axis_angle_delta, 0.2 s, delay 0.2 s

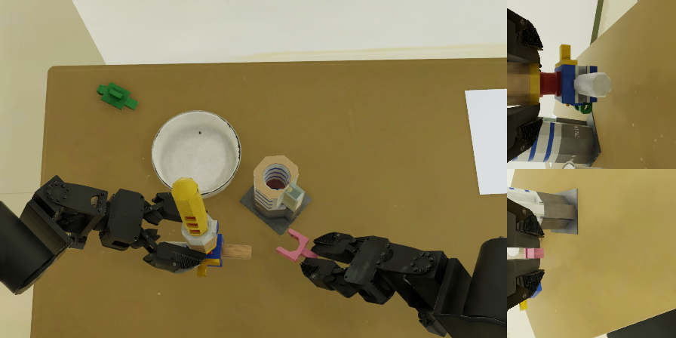R 281 -128 139, 30 54 -79, -78 61 13, 12. L 327 51 134, -23 -87 -44, 97 -16 -20, 48. Camera 154 -16 1156, 27 -3 -96, -10 -100 0

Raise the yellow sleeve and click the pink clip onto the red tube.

right position: 0.9 4.2 0.4; rotation: 0.14 0.25 0.96 10.7; gripper: 0.0
left position: 0.1 -0.1 0.9; rotation: -0.27 0.20 -0.94 8.2; gripper: 0.4
